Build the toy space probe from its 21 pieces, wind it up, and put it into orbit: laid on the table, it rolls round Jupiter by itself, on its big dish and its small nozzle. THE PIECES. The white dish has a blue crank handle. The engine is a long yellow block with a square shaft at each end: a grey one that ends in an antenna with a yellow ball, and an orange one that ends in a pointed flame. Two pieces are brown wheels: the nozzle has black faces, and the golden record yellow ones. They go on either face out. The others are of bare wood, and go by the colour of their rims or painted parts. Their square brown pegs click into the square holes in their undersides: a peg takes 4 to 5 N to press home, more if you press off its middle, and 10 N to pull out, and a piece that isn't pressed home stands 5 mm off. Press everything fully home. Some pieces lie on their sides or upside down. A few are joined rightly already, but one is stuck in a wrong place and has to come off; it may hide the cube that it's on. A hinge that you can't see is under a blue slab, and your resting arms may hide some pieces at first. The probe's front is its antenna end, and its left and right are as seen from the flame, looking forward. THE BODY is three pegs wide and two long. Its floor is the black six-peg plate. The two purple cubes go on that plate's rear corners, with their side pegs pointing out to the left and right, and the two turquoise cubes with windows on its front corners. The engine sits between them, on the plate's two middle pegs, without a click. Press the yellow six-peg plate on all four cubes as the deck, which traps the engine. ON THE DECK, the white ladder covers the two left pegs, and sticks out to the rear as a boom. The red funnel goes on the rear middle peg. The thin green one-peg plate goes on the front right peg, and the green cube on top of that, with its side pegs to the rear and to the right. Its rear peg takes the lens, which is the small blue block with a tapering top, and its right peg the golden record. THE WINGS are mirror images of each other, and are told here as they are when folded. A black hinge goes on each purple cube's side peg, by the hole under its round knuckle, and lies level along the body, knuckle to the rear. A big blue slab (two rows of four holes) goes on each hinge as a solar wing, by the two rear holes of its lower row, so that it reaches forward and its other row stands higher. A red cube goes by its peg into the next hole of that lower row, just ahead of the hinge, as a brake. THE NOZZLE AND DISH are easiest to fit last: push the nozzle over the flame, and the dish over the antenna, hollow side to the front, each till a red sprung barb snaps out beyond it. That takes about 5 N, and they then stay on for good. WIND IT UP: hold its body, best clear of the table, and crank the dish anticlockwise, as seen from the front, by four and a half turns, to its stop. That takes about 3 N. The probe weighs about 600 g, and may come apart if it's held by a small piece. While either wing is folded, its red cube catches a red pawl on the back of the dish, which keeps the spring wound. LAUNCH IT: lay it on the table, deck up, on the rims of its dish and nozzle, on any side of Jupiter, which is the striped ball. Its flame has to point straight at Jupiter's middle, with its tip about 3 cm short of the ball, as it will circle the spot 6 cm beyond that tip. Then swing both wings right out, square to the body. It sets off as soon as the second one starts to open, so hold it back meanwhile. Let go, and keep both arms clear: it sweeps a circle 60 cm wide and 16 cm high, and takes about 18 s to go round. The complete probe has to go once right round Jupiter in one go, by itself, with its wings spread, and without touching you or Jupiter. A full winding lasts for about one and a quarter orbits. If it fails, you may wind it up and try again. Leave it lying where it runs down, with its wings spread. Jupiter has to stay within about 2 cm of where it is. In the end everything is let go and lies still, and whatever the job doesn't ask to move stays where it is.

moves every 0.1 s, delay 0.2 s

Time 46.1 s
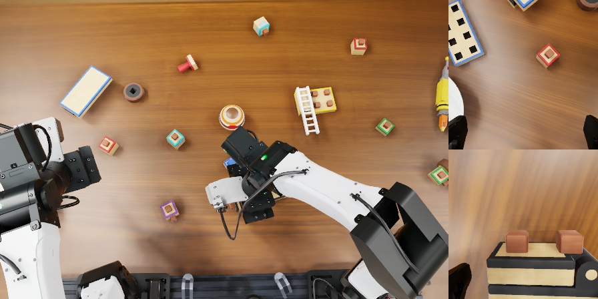C572 R508715292479597488470505595085 L423677299484586548595501531085

R476473513500520497494
R475483510498523495492
R474490508497525494495
R475491507497526493493
R474490507498527493494
